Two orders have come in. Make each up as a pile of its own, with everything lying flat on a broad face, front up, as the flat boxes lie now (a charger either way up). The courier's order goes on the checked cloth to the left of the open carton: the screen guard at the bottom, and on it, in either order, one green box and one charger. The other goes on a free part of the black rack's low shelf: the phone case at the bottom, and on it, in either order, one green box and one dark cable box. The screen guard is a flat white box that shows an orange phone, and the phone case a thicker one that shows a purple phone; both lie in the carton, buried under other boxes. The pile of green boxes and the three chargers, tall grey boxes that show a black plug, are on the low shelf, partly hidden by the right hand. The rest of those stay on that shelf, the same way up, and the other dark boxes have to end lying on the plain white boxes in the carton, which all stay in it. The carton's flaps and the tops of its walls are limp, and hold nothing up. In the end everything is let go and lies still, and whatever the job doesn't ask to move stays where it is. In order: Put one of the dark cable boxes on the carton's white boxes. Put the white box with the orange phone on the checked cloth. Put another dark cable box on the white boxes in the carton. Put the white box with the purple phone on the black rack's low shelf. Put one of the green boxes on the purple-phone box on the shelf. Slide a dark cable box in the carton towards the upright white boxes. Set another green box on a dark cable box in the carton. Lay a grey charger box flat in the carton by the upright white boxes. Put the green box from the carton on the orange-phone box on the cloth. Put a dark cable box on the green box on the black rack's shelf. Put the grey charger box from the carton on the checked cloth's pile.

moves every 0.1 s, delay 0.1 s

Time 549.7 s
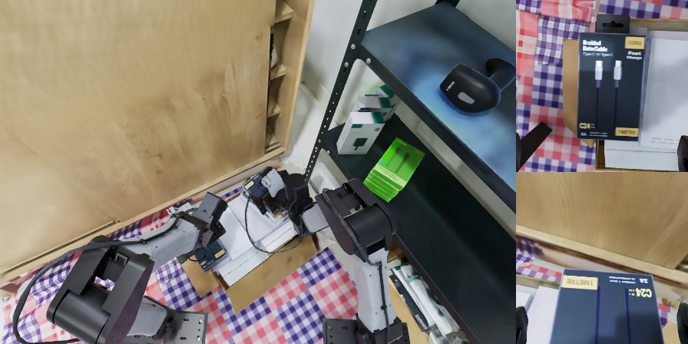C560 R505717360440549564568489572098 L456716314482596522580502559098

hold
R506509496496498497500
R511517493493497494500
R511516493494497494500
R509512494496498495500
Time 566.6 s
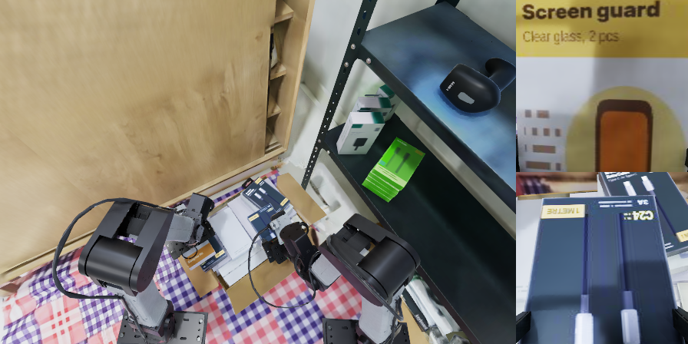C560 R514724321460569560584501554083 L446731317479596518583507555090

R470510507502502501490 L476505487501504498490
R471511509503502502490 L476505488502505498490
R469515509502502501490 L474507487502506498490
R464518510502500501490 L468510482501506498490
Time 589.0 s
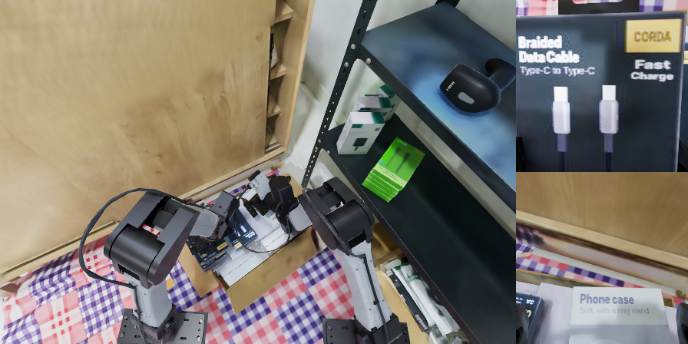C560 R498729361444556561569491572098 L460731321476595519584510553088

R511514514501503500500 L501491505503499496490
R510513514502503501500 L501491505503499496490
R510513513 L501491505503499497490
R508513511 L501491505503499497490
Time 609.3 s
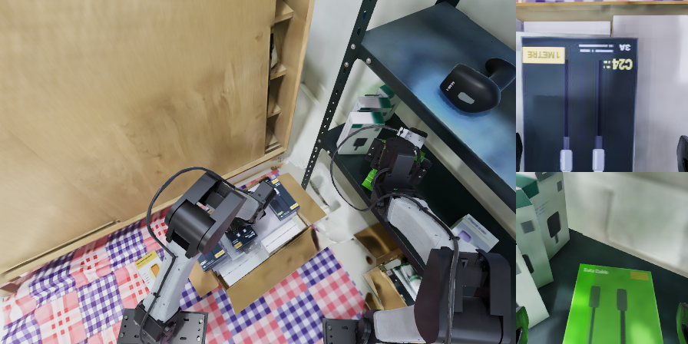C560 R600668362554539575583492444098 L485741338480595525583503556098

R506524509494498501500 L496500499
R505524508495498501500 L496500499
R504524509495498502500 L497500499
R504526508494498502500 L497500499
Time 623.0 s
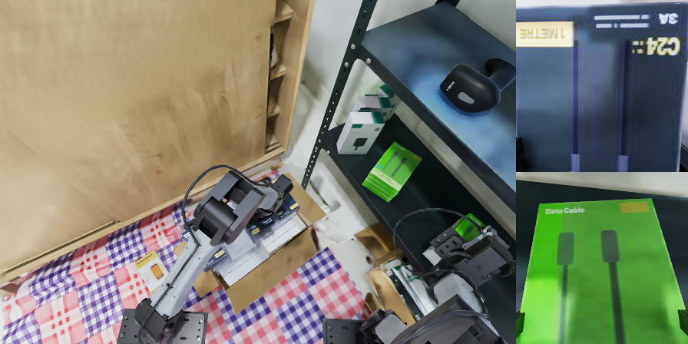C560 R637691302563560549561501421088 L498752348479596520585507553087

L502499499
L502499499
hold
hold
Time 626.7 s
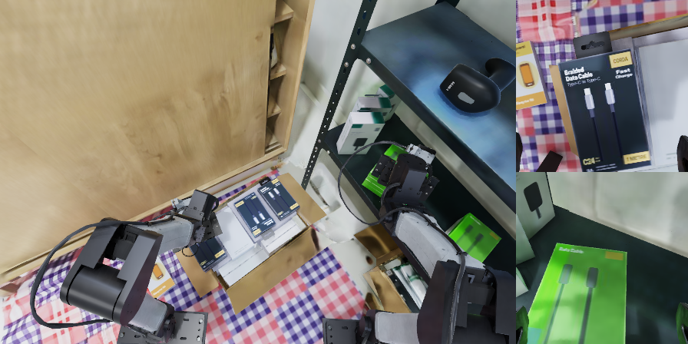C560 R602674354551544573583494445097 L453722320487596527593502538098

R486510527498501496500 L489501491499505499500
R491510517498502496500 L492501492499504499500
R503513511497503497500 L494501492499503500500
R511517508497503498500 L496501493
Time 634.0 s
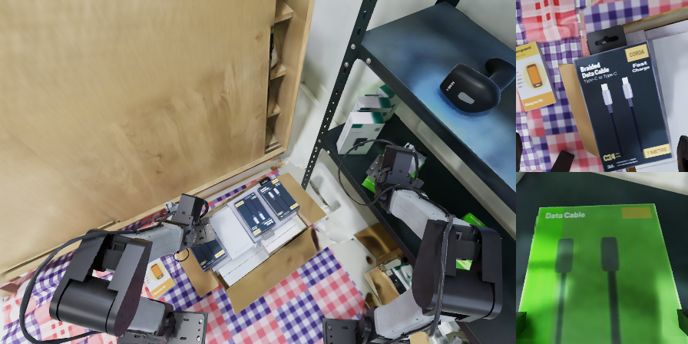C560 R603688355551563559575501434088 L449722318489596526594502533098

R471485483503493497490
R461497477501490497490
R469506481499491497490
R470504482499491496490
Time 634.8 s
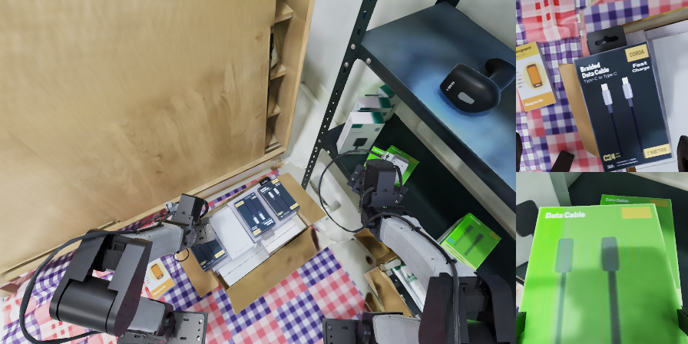C560 R582680347539557573587504451088 L449722318489596526594502533098

R467511489498489495490
R459514488497487495490
R470512490497490496490
R470511494498490496490
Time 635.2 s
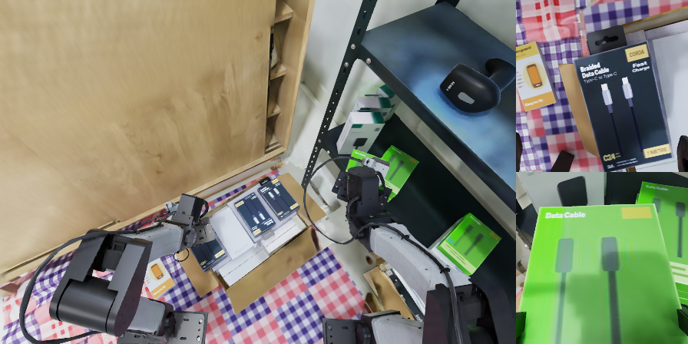C560 R572682346531557576592502461088 L449722318489596526594502533098

R467512496499489496490
R459516497498486496490
R471519495496489496490
R471526494495490495490
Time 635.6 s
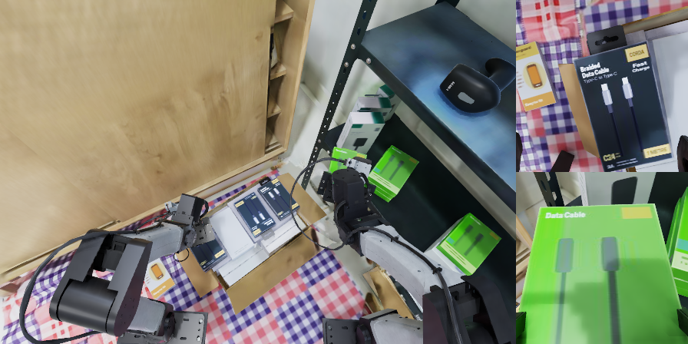C560 R560682347521555581596502473088 L449722318489596526594502533098

R466528494495488496490
R459533493495486496490
R471530492495490496490
R471531491495490496490
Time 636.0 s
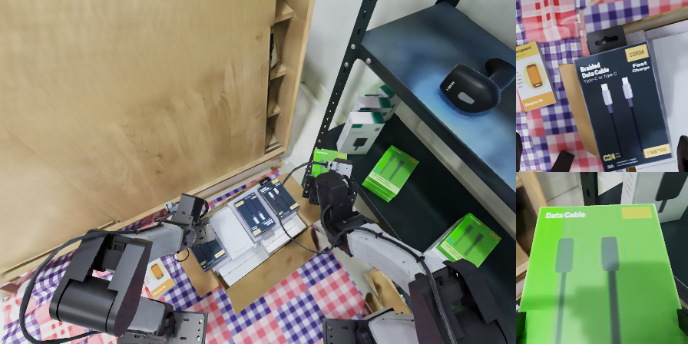C560 R550685348513554583598502483088 L449722318489596526594502533098

R468533491496490496490
R462537491496488496490
R473533490495491496490
R475534489495492496490
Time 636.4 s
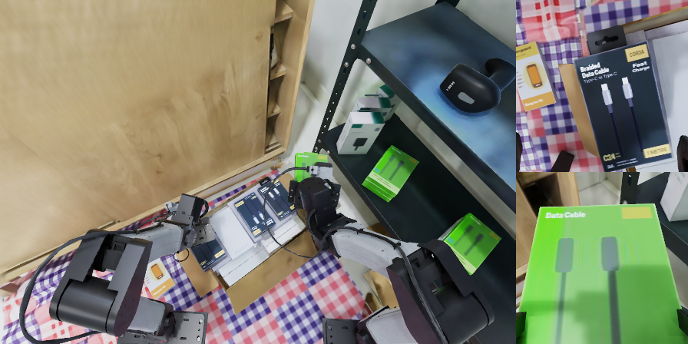C560 R538692348504554584600502494088 L449722318489596526594502533098

R470533490497491497490
R463538489497490496490
R474532490496493496490
R477532491497494496490
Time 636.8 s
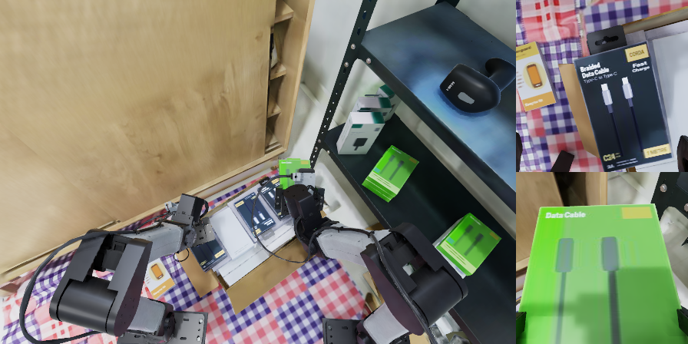C560 R529698347498555584600501502088 L449722318489596526594502533098

R474530494499494498490
R468536492498493497490
R476530492498495497490
R477529494499496498490
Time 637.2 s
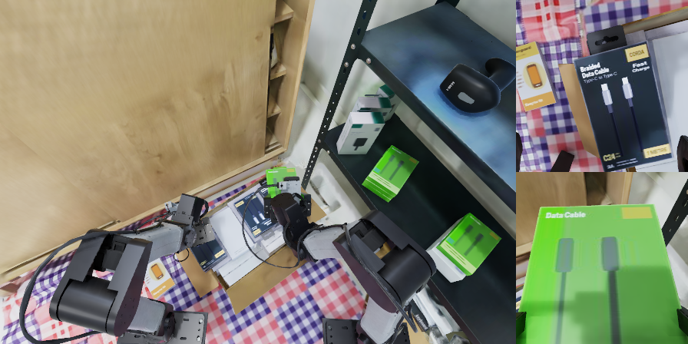C560 R521707345492557582600500509088 L449722318489596526594502533098

R476530495499497498490
R472538492498496498490
R480532492498497498490
R483533492498499498490
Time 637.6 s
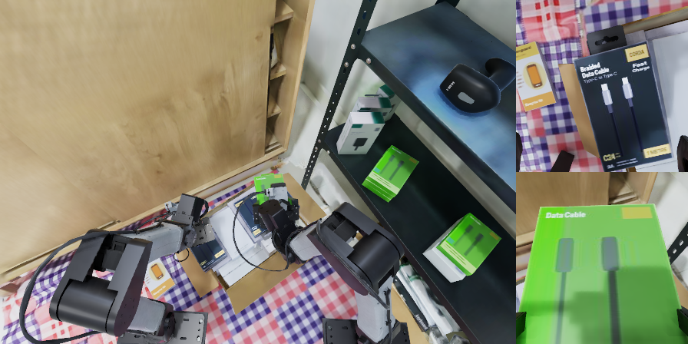C560 R513716344488558581599500515088 L449722318489596526594502533098

R482535493498500498490
R478542490498499498490
R485534490
R488535491498501498490
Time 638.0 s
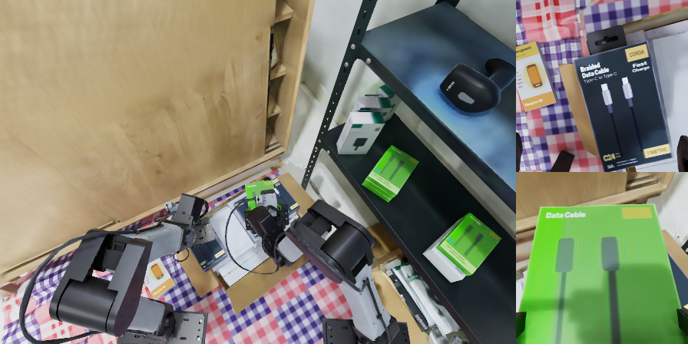C560 R506726343486560579598499518088 L449722318489596526594502533098

R489534494498502499490
R488535494
R492533492498501498490
R495526493
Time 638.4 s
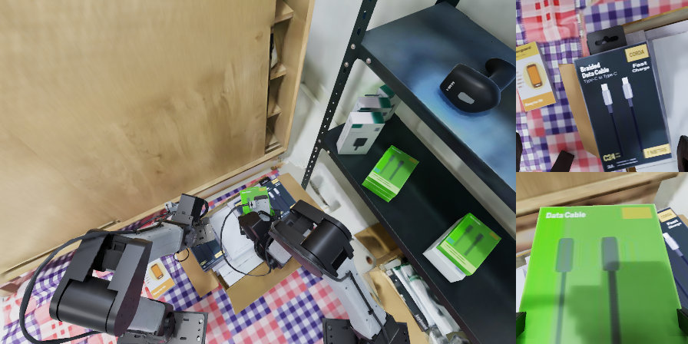C560 R502735342486561578598499518088 L449722318489596526594502533098

R498520498
R501517502501501499490
R503517503
R505517502500501499490
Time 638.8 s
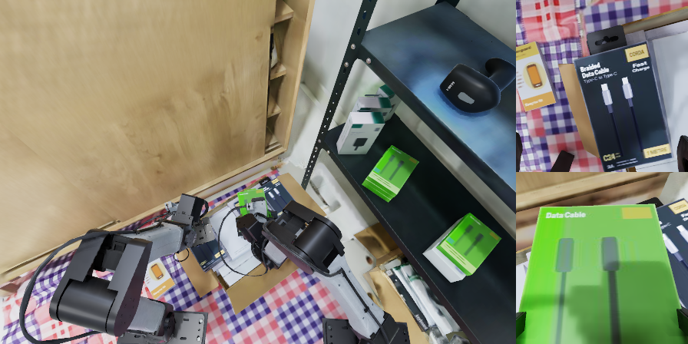C560 R500739343486561578598501518088 L449722318489596526594502533098

R506517502
R506517504500501499490
R506517504
R506517501
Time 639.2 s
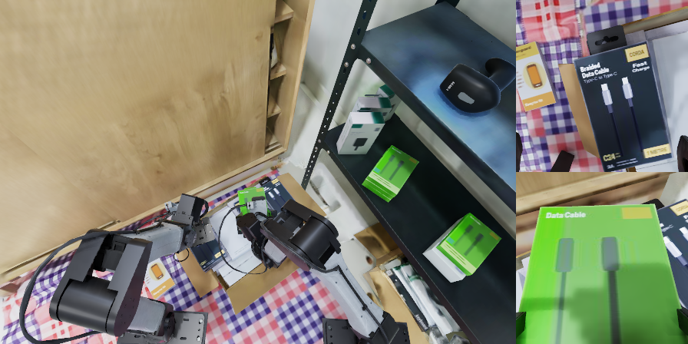C560 R500741345486559579599502516088 L449722318489596526594502533098

R505515498499499497490
R504512497499498497490
R503512496499498497490
R504512496499499497490
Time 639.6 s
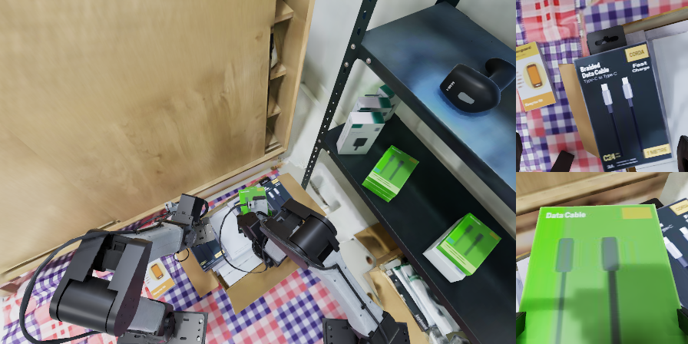C560 R500742346486559579599502516088 L449722318489596526594502533098

R504512496499499497490
R504512496499499497490
R504512496499499497490
R504512496499499497490
R504512496499499497490
R504510496499499497490
R502506497
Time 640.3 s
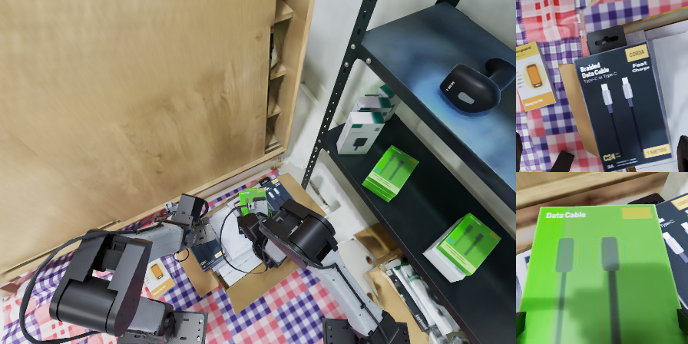C560 R501745345486560579599501517088 L449722318489596526594502533098

R501502499
hold
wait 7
R501505499
R501510499
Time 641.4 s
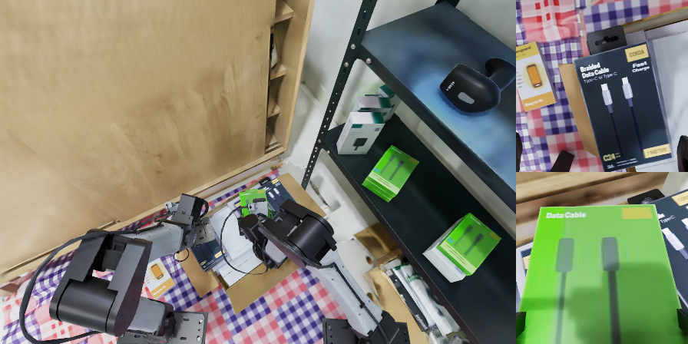C560 R501745345486560579599500517088 L449722318489596526594502533098

R501509499499500500514
R499504500500500500511
R495493504501500502508
R492486507502500503500
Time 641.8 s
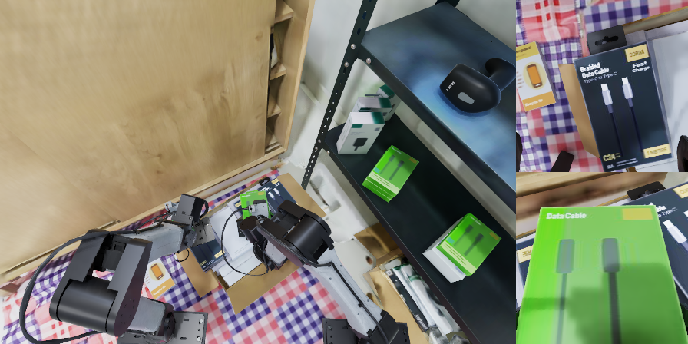C560 R501747345486560579599500517097 L449722318489596526594502533098

R494483506
R496479505501500501500
R496468506
R495457506
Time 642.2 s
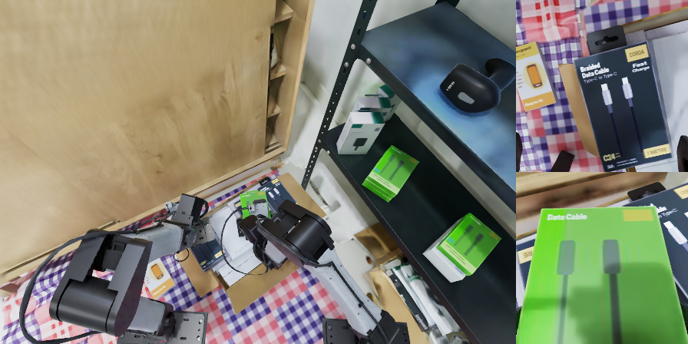C560 R501746345487561578599499517097 L449722318489596526594502533098

R503448506503501503500
R514449503504502502500
R524453501504502501500
R519468499
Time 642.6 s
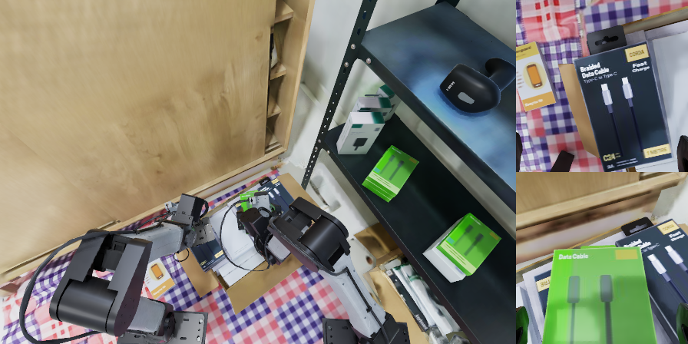C560 R504732347487558581599501516097 L449722318489596526594502533098

R518467499503501500500
R519463499504501501500
R523454500505501501500
R516463501504501502500
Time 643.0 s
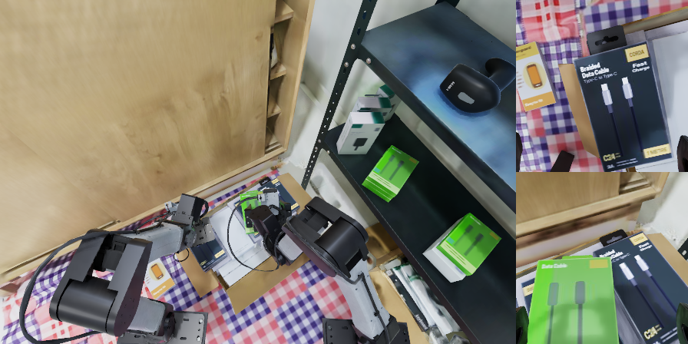C560 R511723346489555582599500513097 L449722318489596526594502533098

R516465500504501502500
R520467497503501501500
R526460497504501500500
R517467499503500501500
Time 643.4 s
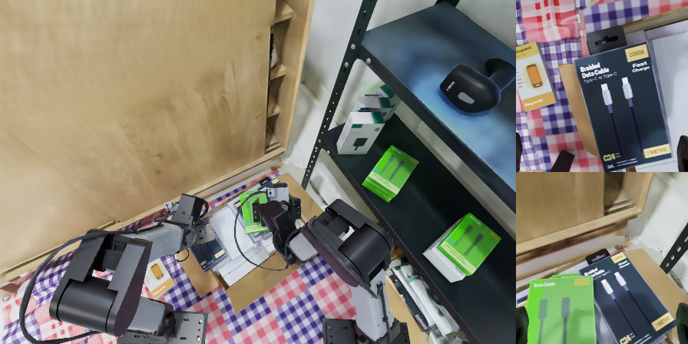C560 R516715347490552585599500511097 L449722318489596526594502533098

R519470499503500500500
R523473497503500500500
R530468498504501500500
R520474498503500500500
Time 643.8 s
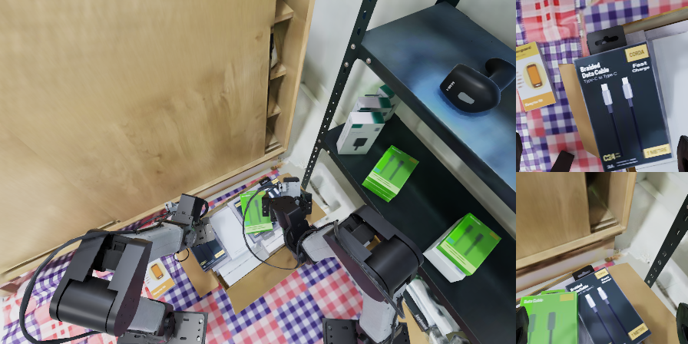C560 R523705348492548587600501509097 L449722318489596526594502533098

R520475499503500500500 L501500501
R525477498503500500500 L502499503
R533472500505501500500 L502499504500501500500
R522478499504500500500 L502499504
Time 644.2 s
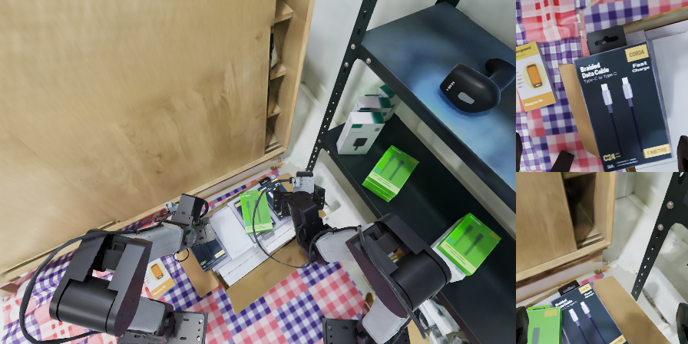C560 R531697350495543590600501505097 L449722318489596526594502533098

R520480499504499500500 L516502510500502500500
R523481500504499500500 L530504515500504501500
R531476503506500501500 L540506520500504502500
R522478502506500501500 L532504518
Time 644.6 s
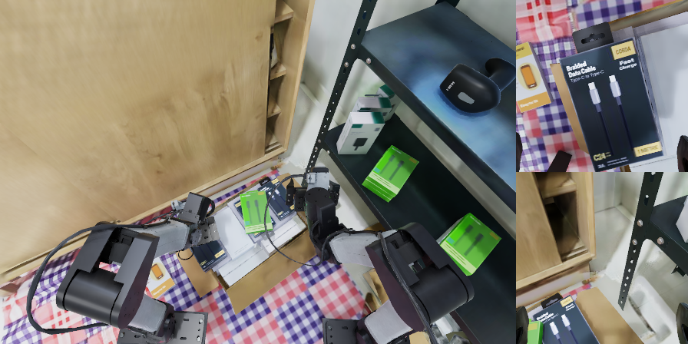C560 R540691351498539592600500502097 L454724320490596526596502529098

R521481503505499500500 L530505517501500503500
R523483506504499500500 L533506517500500503500
R530481509505500500500 L539508518500501504500
R521482506504499501500 L530506516500500503500
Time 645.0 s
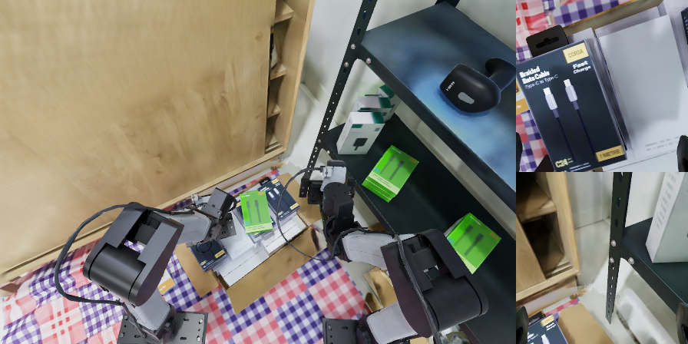C560 R550686355502534594600500498097 L466725324490596526597503525098

R520483508504499501500 L530506515500500504500
R522482512505499501500 L532507516500500504500
R529479516505500501500 L540509518501502504500
R520480515505499501500 L531507514501501503500
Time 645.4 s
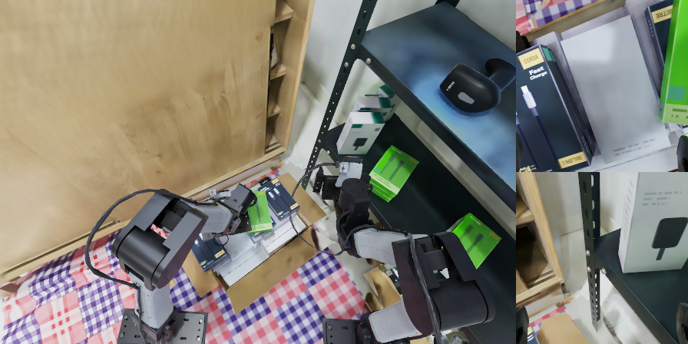C560 R561684358505532594600500494097 L477727329489596525597506522098

R518483517504498501500 L530508513501501504500
R521488518503499501500 L533509514500501505500
R527490522502500501500 L540511517500502505500
R519494517 L531509514501502503500
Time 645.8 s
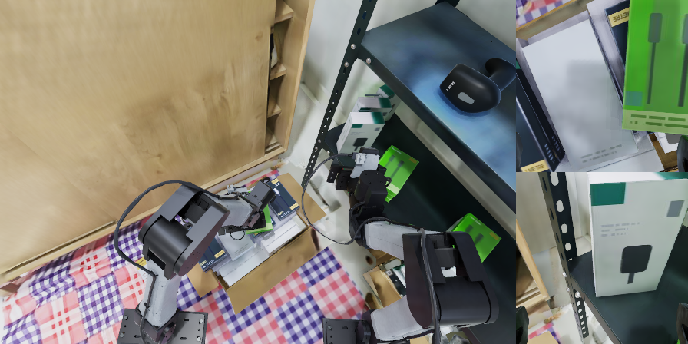C560 R571680363509529595600501490097 L488730333487596524598509518098

R510496517 L530509515501501503500
R504500517500496500500 L530510515500501504500
R504502518500497500500 L534511516501502504500
R503502515 L530511512501502504500
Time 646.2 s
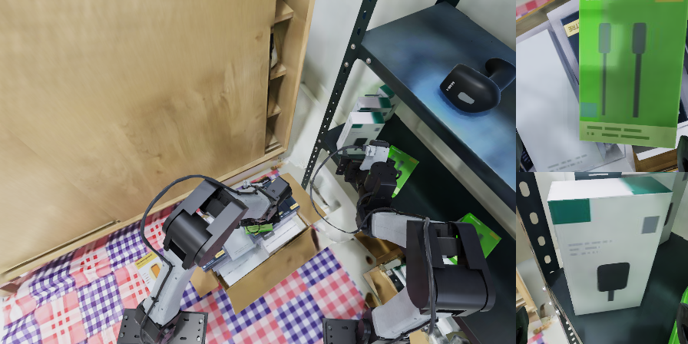C560 R577680368510528595599501489097 L498732338486596524598510516098

R501499512 L515512512501501503500
R500496509 L504514513502500502500
R499494508 L498514511
R499494507 L498513512
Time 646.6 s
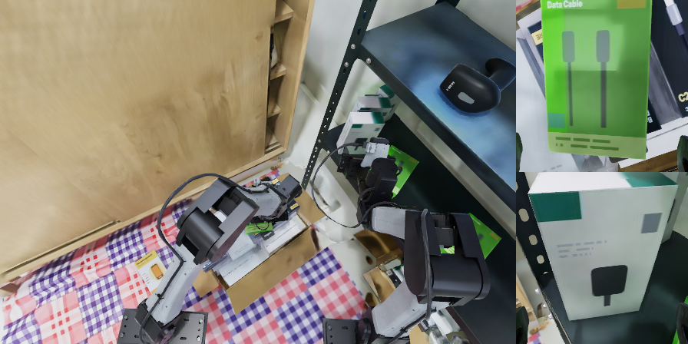C560 R578682371510529595599500490097 L503734341486596525598511514098

R499495506 L496512513
R499496505 L495511513
R499496505 L495510512
R499496505 L496510511
